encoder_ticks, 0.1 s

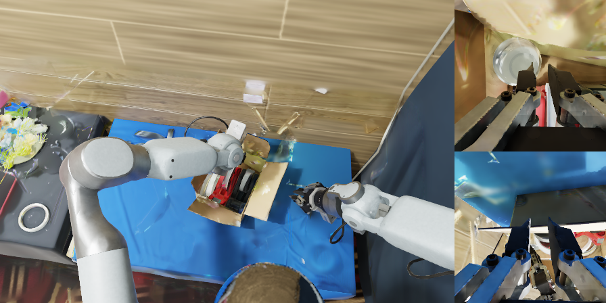R joints -112 -41 62 117 -87 20 -2, 476 -126 143, 39 40 -83, -81 57 -10, 16. L joints 134 70 -77 -85 -142 20 -34, 629 65 76, 45 -7 -89, -31 -95 -8, 13. Camera 42 53 1181, 47 3 -88, 10 -99 2
772,1581,2750,3382,1063,2280,2023,16,3568,2844,1166,1083,435,2271,1660,13

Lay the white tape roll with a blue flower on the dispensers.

772,1581,2750,3382,1063,2280,2023,15,3497,2825,1146,1047,392,2317,1633,28
